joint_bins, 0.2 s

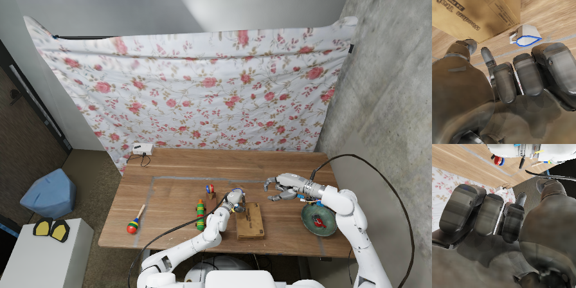R joints -62 -62 38 -134 27 -11 57, 386 -161 470, -9 58 -81, -97 -23 -6, 24, tips -56 -145 233, -53 -176 233, -29 -144 135, -8 -146 131, 11 -151 124. L joints 33 27 60 -121 47 50 -27, 498 -104 134, 3 -36 -93, 100 7 1, 9, tips -63 156 220, -62 172 219, -32 151 125, -12 153 123, 9 160 116. Camera -103 62 1332, 67 0 -75, 0 -100 0

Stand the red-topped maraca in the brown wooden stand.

128 128 128 128 128 128 128 67 128 128 128 128 128 128 128 128 128 128 128 128 128 128 128 132 135 123 116 131 136 125 35 128 128 128 128 128 128 128 128 128 128 128 128 128 128 128
